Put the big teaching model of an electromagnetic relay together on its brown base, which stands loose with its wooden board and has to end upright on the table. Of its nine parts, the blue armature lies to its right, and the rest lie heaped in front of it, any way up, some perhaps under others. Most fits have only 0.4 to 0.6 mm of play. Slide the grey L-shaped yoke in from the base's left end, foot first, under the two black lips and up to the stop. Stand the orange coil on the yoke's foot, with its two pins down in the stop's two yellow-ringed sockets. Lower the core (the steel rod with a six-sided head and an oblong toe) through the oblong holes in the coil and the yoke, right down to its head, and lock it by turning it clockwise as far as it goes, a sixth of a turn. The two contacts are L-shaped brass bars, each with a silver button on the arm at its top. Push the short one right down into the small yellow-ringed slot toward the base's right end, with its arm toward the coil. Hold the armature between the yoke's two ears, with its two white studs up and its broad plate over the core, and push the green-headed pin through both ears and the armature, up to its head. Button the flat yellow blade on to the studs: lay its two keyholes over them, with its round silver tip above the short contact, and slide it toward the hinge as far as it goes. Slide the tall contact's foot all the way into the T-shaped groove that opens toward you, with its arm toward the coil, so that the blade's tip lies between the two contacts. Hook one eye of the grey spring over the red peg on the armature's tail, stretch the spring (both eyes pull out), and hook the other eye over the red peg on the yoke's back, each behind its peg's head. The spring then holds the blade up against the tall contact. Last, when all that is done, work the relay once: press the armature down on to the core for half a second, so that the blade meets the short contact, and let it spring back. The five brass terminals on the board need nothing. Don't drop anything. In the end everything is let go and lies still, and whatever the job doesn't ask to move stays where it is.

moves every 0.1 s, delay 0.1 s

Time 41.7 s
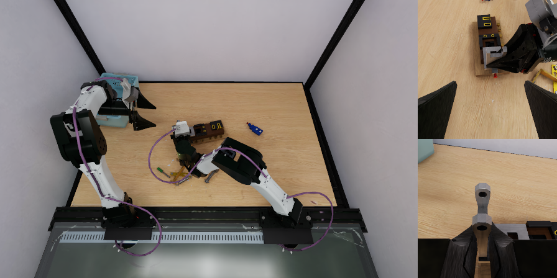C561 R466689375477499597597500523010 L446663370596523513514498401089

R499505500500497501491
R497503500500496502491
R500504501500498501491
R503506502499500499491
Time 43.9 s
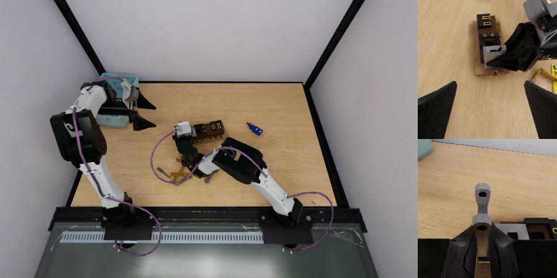C561 R467691375476500597597500524010 L446663370596524513514497401089

R502501502
R502501501
R502500501
hold
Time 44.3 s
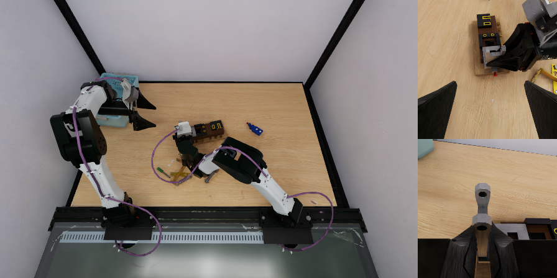C561 R467691375475501597597500525010 L446663370596524513514497401089

R502500501
R502499501
R502499501
R502499501
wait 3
R498498499
R494497496500500500491
R491496497
R489496497501501499491
R488494497
R487492497
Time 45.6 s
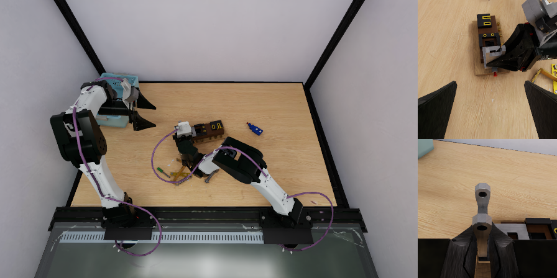C561 R467692375475501597597500525010 L446663370596524513514497401089

R488491497
R488490497
R490490499
R493491500
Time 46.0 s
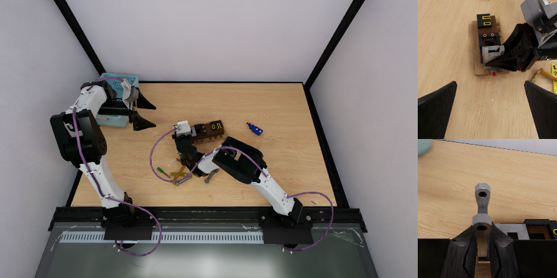C561 R467691376477502597597499523010 L446663370596524513514497401089

R494492500
R494494499
R494495498
R494495498
R494495498
R494495498
R494495498
R494495498
R495495498
R495495499
R496496499
R497496500
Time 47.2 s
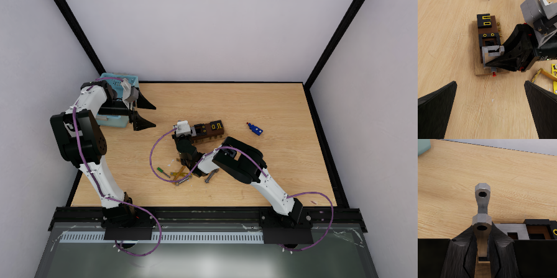C561 R467691376476502597597498524010 L446663370596524513514497401089

R497496501
R498498501
R499502500
R500506499
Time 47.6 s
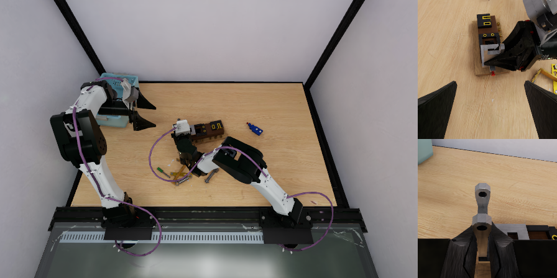C561 R466689376476498597597499524010 L446663370596524513514497401089

R500507499
R500507499
R500507499
R500507499
R500507499
R500507499
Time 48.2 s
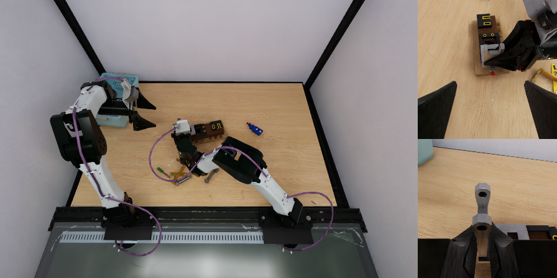C561 R466688376477498597597500523010 L446663370596524513514497401089

R500506499
R500505499
R500503499
hold
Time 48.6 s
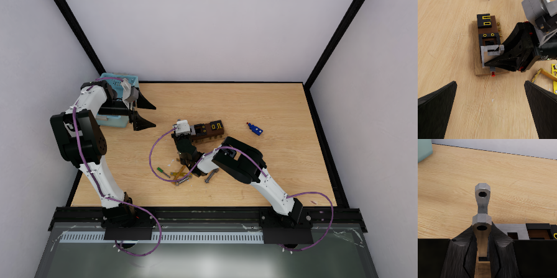C561 R466690376477500597597499523010 L446663370596524513514497401089

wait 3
R500499498
R497498497500498501491
R494498496501497502491
R497501496500498501491
R500504496499500500491
R503507497499501499491
R505510497498502498491
R504507497499501499491
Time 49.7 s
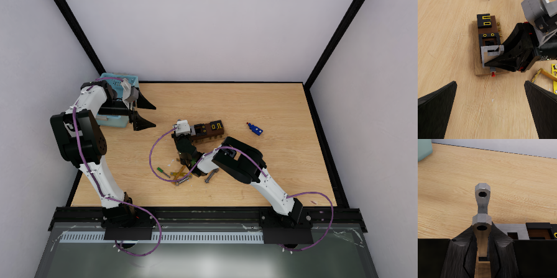C561 R466690376477500597597499523010 L446663370596524513514497401089

R502504498499500500491
R499501498500498502491
R497499498501496502491
R500501498500498501491
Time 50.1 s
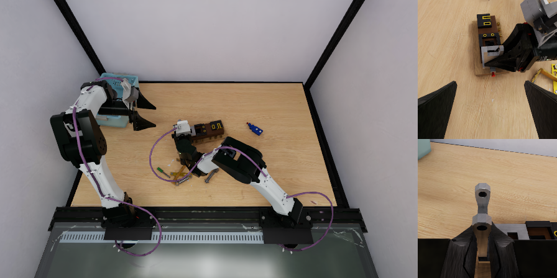C561 R467691376477500597597500523010 L446663370596524513514497401089

R504503499500500500491
R508505500499502499491
R510507500499503498491
R507505500500501499491
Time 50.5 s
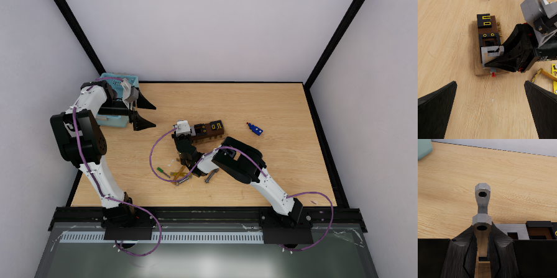C561 R467691376477501597597500523010 L446663370596524513514497401089

R504502499500500500491
R501499499501498501491
R499497499501496502491
R503499499501498501491
R506501500500500500491
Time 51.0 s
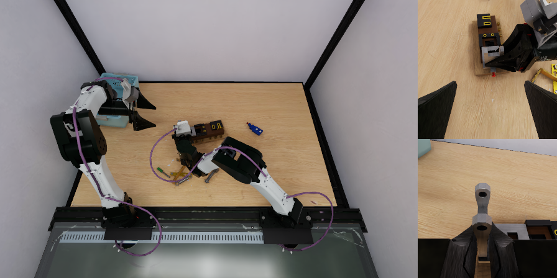C561 R467692376476501597597499524010 L446663370596524513514497401089

R507500501
R506499501
R506500501
R505500501
R505499501
R505499500
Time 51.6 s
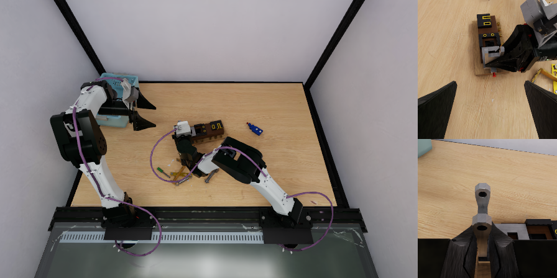C561 R467692376476501597597499524010 L446663370596524513514497401089

R505500500
R503500500
R502500500
R502501500
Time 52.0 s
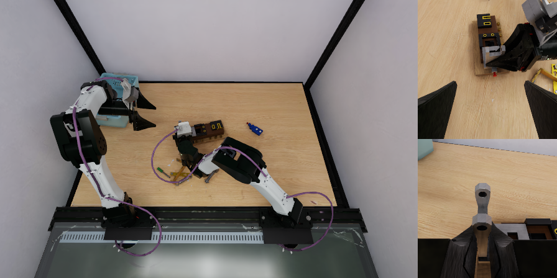C561 R467691375475500597597501525010 L446663370596524513514498401089

R502501500
R502501500
hold
hold
hold
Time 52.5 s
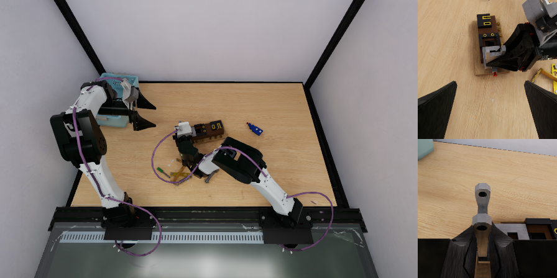C561 R467692375475500597597500525010 L446663370596524513514498401089

hold
R498499498
R494497496500500500491
R492496497
R490495498501501499491
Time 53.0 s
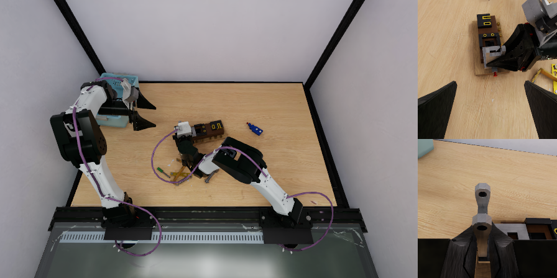C561 R467692375475501597597500525010 L446663370596524513514498401089

R490494499
R489492499
R489490498
R489488498
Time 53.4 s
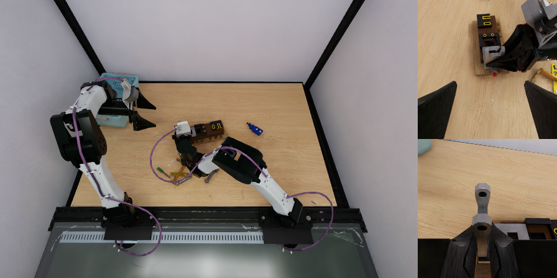C561 R467692375476502597597499524010 L446663370596524513514498401089

R491489499
R493490501502500501491
R495491501
R496493501
R496493501
R497494501
R496494501
R496494501
R496494500
R495494500
R495494499
R496494500
R496494501
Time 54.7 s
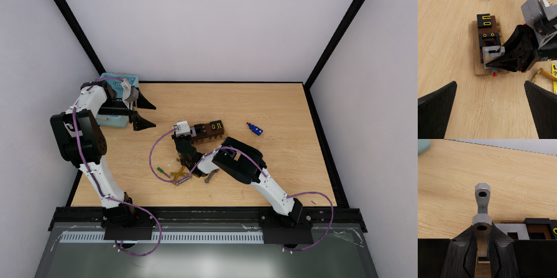C561 R467692375477502597597498523010 L446663370596524513514498401089

R497494501
R497494501
R497494501
R497494501
R497494501
R497495501
R497495501
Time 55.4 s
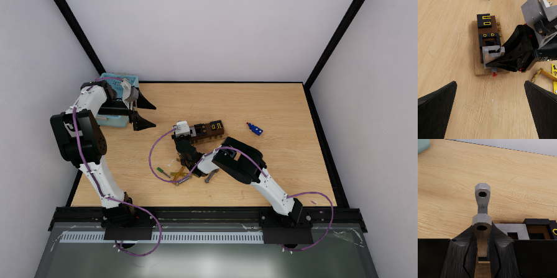C561 R467691376477502597597497523010 L446663370596524513514498401089

R498497501
hold
R501504499
R501505499
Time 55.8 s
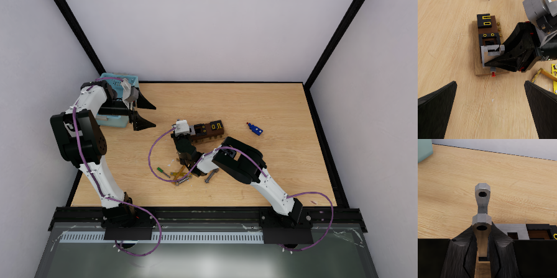C561 R466689376477499597597499523010 L446663370596524513514498401089

R501504499
R501504499
R501505499
R501504499
R501504499
R501504499
R501501500
R501498500500500500491
R498497499501499501491
R496496499501497502491
R499500499500499502491
R502504499499500500491
R506508500498502499491
R508511500497503497491
